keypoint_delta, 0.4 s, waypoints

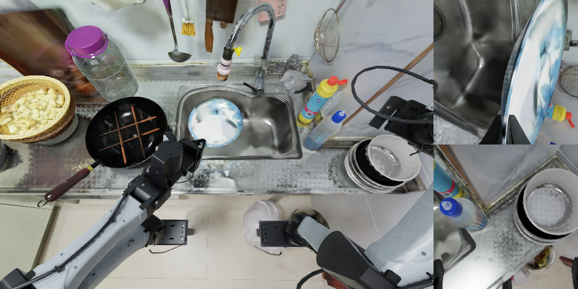R 404 375 207, 34 83 45, 79 0 -61, 98. L -61 553 263, 46 45 77, 22 -89 40, 6. Camera 709, -2 91 42, 100 2 0

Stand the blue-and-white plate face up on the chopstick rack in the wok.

R500500500496500503503500497 L404494495398512526408500527
